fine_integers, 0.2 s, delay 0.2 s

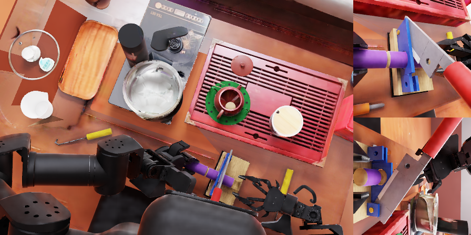R 181 -142 65, 20 95 -25, 98 -20 0, 42. L 210 4 59, 13 -62 -77, -93 19 -31, 29. Camera 156 37 1252, 15 3 -99, 21 -98 0
18082,-14242,6456,-15567,-12727,-12136,4183,21028,364,5853,16054,-21934,8908,2949

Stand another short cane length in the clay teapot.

18477,-12418,5487,-15524,-12677,-12151,4198,21033,384,5841,16072,-21944,8883,0
